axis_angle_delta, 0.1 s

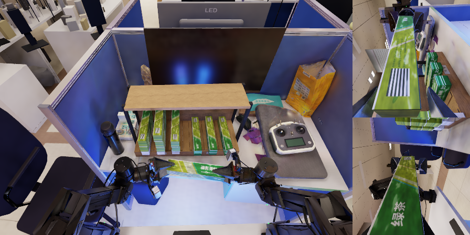R 209 -95 185, 10 100 -1, 6 -1 -100, 34. L 239 71 183, 18 -98 1, 5 0 -100, 62. Camera -84 36 849, 66 1 -75, -1 -100 -3

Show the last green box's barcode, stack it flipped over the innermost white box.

right position: 0.0 0.0 0.0; gripper: 2.2
left position: 0.2 -0.6 0.1; rotation: -0.33 -0.78 0.54 1.1; gripper: 5.7
